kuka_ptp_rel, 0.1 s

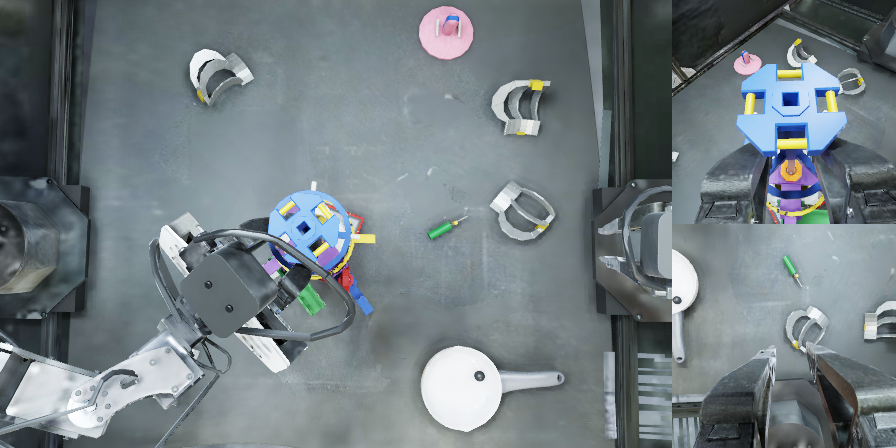R joints -2 -51 42 0 73 -1, 3 -276 240, 2 42 -91, 100 0 2, 22. L joints -21 -6 21 65 60 -91, 12 35 277, 59 -65 -48, -74 -67 -1, 19. Camera -4 6 721, 6 0 -100, 0 -100 0

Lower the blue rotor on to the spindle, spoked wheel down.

R: GRIP(22.1)
L: PTP_REL {A1 -0.06, A2 0.15, A3 0.26, A4 0.22, A5 -0.13, A6 -0.45}
L: GRIP(0.0)
